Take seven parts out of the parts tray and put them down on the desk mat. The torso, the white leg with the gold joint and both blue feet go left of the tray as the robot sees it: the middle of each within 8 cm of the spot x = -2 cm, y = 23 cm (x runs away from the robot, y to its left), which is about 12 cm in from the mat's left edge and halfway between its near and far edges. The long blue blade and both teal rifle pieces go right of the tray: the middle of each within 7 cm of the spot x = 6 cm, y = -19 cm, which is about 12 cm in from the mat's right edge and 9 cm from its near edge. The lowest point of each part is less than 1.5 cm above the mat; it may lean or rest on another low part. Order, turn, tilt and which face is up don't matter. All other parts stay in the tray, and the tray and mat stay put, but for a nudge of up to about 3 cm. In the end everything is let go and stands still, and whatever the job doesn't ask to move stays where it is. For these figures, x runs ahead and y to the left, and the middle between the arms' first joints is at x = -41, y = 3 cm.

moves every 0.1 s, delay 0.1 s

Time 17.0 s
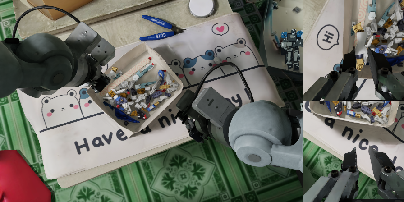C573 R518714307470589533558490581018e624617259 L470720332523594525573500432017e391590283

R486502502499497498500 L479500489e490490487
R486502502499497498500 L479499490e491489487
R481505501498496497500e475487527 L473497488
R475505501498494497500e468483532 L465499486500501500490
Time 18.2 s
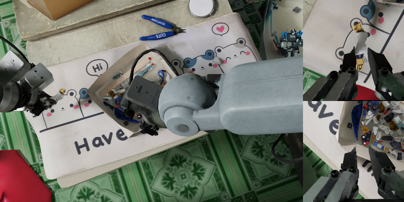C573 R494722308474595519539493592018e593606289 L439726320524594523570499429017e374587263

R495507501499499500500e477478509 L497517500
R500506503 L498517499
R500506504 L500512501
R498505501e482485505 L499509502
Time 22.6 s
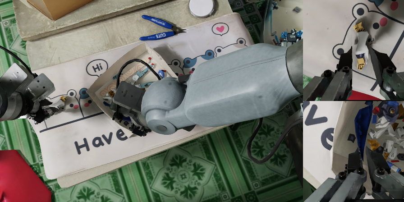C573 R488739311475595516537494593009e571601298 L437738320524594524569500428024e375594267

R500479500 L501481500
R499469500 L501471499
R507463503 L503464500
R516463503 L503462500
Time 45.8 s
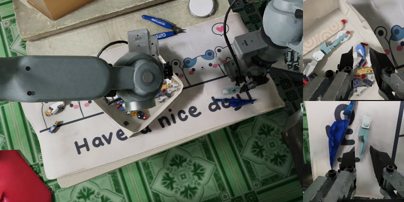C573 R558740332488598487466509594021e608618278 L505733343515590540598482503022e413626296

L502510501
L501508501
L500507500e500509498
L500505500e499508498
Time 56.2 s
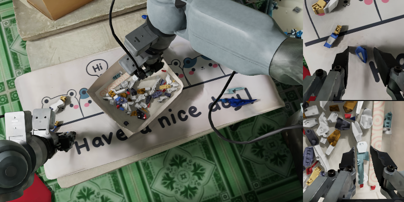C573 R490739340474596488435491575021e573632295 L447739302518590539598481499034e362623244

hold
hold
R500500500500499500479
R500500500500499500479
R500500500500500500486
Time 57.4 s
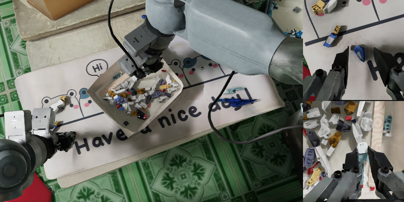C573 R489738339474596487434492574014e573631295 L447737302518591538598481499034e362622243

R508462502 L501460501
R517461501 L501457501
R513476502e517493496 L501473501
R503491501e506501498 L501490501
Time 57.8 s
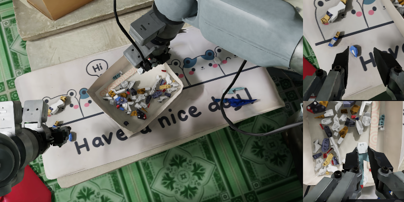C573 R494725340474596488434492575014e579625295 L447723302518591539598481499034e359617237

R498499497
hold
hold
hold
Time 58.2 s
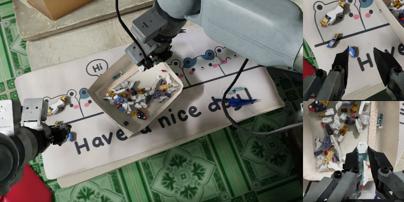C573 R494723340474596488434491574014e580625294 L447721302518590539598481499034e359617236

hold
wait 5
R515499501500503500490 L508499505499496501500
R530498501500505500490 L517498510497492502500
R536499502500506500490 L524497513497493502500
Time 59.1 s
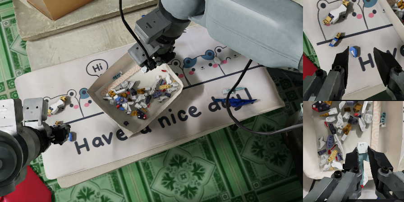C573 R498723339474596488436492576014e583625293 L448722303514591538598483504034e361618240

R533498501500506500490 L522497515497492502500
R533498500500506500490 L522497515496492502500
R533498501501506500490 L521497516497492502500
R534498501501505500490 L521497516497492501500e522514534
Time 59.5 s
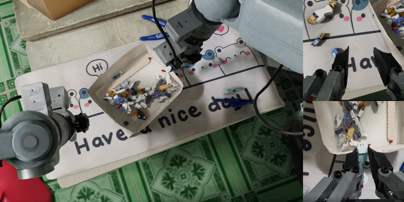C573 R512723339473596490443492582014e595623287 L458721307507594534598487517034e369623259

R535498500500505500490 L521498514496492501500e524513534
R534498501500506500490 L521498515497492502500
R534498501500506500490e523502482 L521498515497492502500
R534499500500506500490e523503481 L522498516496491502500
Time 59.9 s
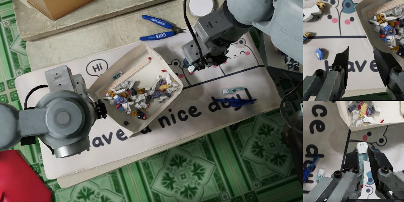C573 R527722339472596493450492586014e604622280 L466720311500596529595491529034e379628272

R533500500500506500490 L520498516497491502500
R534505500500505500490 L521500517497491502500e531496530
R534509501501505500490 L521503516496491502500e533494529
R527509500500505500490 L515502516498493502500
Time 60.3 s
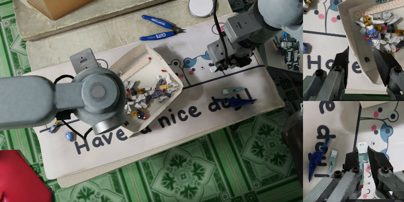C573 R540722339471596495457492590014e612623273 L475720316494597523591496542034e392629283

R521516499500505500490 L510506512498493502500
R516522500500505500490 L510508510497494501500
R513519499499503500490 L508506507498496501500
R507517500500502499490 L503504505e508496506
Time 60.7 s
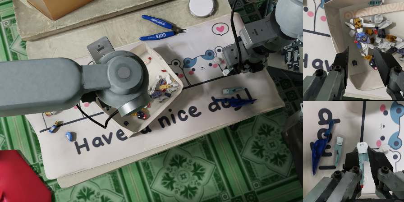C573 R548728339471596497463491593014e615624269 L479722320490598519587500549034e400629289

R503517501 L503504503e504495504
R502518498e498513499 L501504503
R501515499500501500490e498512499 L501504502
R499511500 L502503502
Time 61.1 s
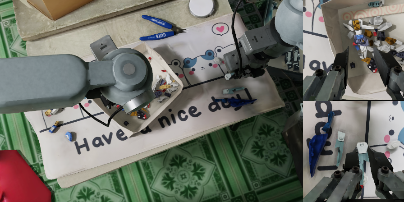C573 R550735338472596498465492593014e615627269 L480724321489598518586500551034e402629290

R499508502 L502503502
R499507501 L502502501
R499507501 L502502501
R500507500 L503502501
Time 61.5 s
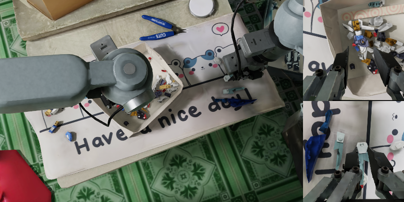C573 R550737339471596498466491594014e614629269 L480725321489598518586500551034e402629290

R500507500500501500490 L502502501
R500507500 L502502501
R500505500 L502502501
R499502500 L502501501
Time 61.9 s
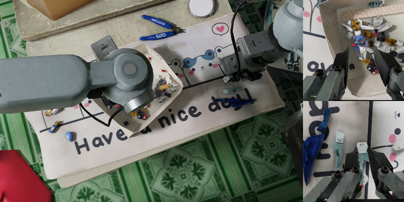C573 R550739339471596499467491594014e614630269 L480725321489598518586500551034e403630291

hold
hold
hold
hold
hold
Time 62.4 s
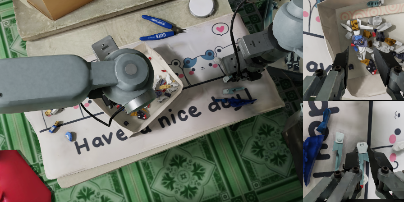C573 R550739339471596499467491594014e614630269 L480725322489598518586500551034e403630291

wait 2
R501501500500500500514 L499509501
R501501500500500500512 L498517502
R500500500500500500509 L497519501
L498510501
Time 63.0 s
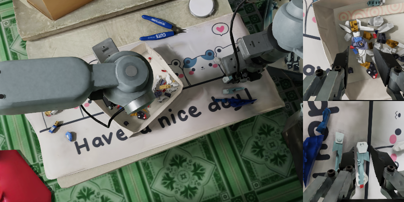C573 R550740339471596499467491594023e614630269 L480729322489598518586500550034e403631290

L499507501
L499508502
L498509501
L499508501
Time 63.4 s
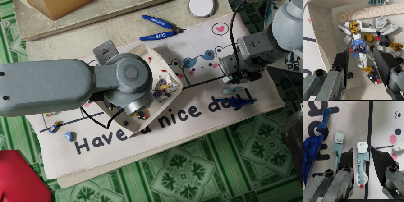C573 R550740339471596499467491594024e614630269 L480733323489598518586500550034e404633290

L499507501
L499504500
L499504501
L499505501
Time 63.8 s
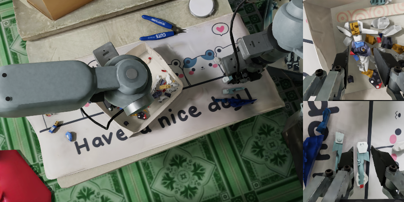C573 R550740339471596499467491594024e614630269 L480735323489598518586500550034e404634290

L499506501
L499504500
hold
hold
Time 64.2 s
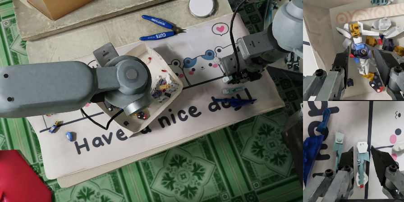C573 R550740339471596499467491594024e614630269 L479737324489598518586500550034e404635290

hold
L500500500500500500466
L500500500500500500466
L500500500500500500473
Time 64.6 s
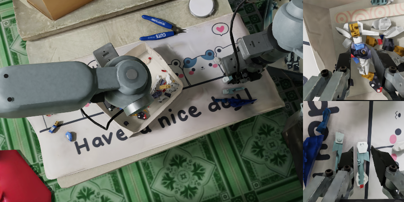C573 R550740339471596499467491594024e614630269 L479737324489598518586500550027e404635290

L500500500500500500473
L500500500500500500473
R500496500 L500495500
R500491500 L500491500
R500478500 L500479500
R501467501 L500469500
R500459503 L493464498
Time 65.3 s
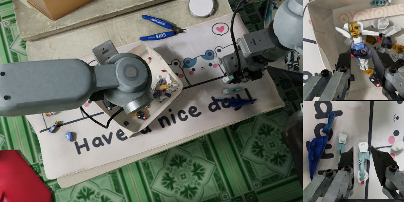C573 R550735338471596498467492594024e615628269 L479732323489598518586501550027e403632290

R499457502 L484464493
R500473502 L488478494
R499490502e502502498 L498491498
Re500505498 L501499498
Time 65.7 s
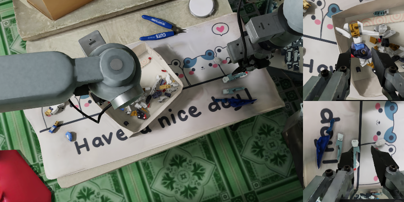C573 R550722339471596499467491594024e617623267 L475721322489598518586500551027e398627288

hold
hold
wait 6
L486498494500503500490
L473497488500505500490
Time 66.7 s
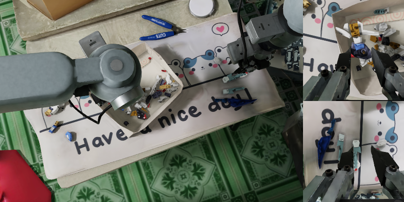C573 R550722339471596499467491594024e618624267 L475721322489598518586500550028e398627288

L471498487500505500490
L474501486500506499490
L471503485500506499490
L480503490500503500490
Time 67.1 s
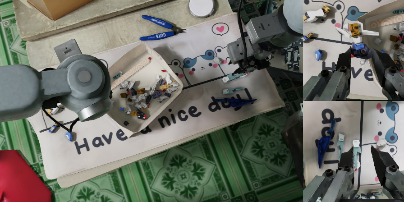C573 R550722339471596499467491594024e618624267 L465720317491598519590500543028e387624280

L487507493500503500490
L486511493500505500490
L483519491500504501490
L490522493500504500490
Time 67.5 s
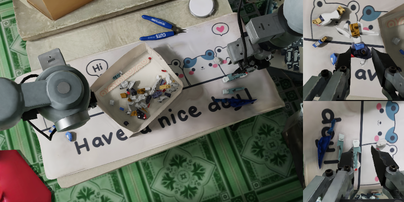C573 R550722339471596499467491594024e618624267 L456724314492598520593500537028e379623274

L495515495
L496513499
L498514502
L498515500500501500490
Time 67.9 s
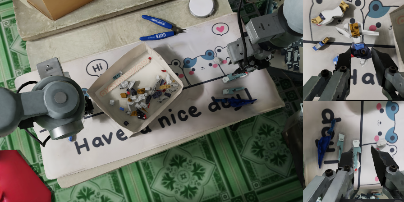C573 R550722339471596499467491594024e618624267 L454730312493598520594500535028e378625272

L500512500
L500510500
L500508500
L500507501500501500490
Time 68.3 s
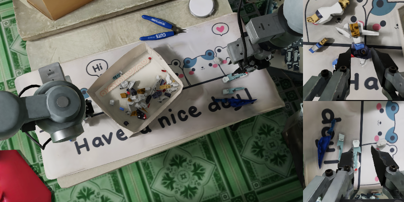C573 R550722339471596499467491594024e618624267 L453734312493598520594500534028e379627272

L500508501
L500508500
L500506500
L500503501
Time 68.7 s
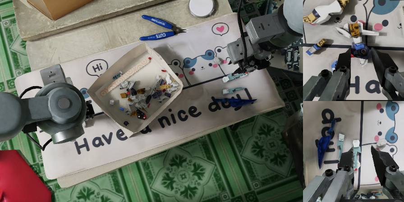C573 R550722339471596499467491594024e618624267 L453737312493598520594500533028e379628272

L500502501
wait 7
L500500500500501500514
L500500500500501500512
L500500500500500500510
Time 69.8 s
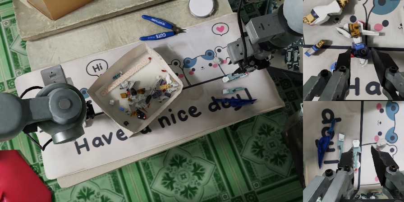C573 R550722339471596499467491594024e618624267 L453738312494598520595500532032e379628272

hold
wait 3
L500497500
L500495500
L500484500
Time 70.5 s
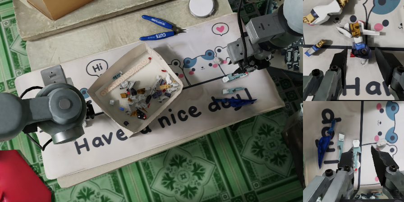C573 R550722339471596499467491594024e618624267 L453737312493598520595500532038e379627272

L500474500
L499462497
L497455492
L495454484
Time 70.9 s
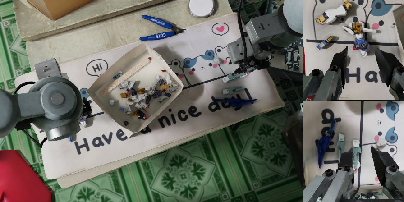C573 R550722339471596499467491594024e618624267 L453726311493598519594500533038e377623270

L493456478
L496474484
L501491496
hold
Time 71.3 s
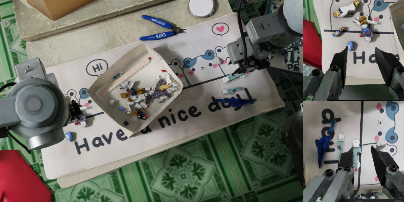C573 R550722339471596499467491594024e618624267 L450713305493598520595500533038e371617264

hold
hold
hold
hold
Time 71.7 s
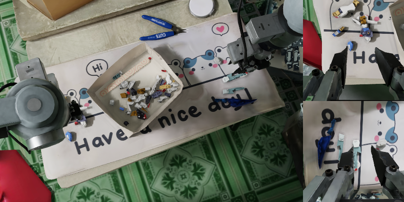C573 R550722339471596499467491594024e618624267 L450713305494598520595500533038e371617264

hold
hold
hold
hold
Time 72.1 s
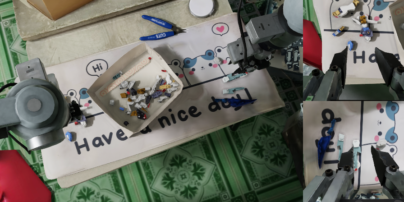C573 R550722339471596499467491594024e618624267 L450713305494598520595500532038e371617264

hold
hold
hold
hold
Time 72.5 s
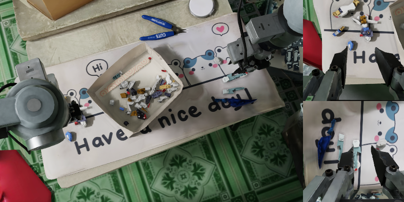C573 R550722339471596499467491594024e618624267 L450713305494598520595500532038e371617264

done
